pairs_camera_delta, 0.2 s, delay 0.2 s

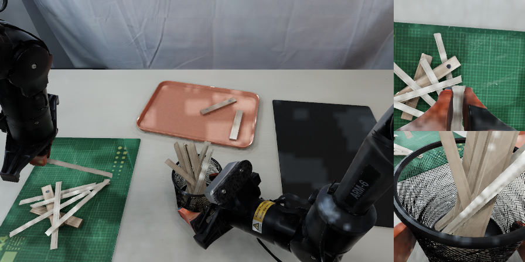R 10 121 506, -68 -9 72, 64 -55 54, 87. L -280 46 473, -29 62 73, 2 -76 65, 6. Camera 483, -1 -70 -72

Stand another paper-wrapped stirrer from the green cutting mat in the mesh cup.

R: position x=+0 y=+0 z=+0 grip=-9 | L: position x=-4 y=-5 z=-8 rotation rx=+0.5 ry=-1.2 rz=+1.7 grip=-6
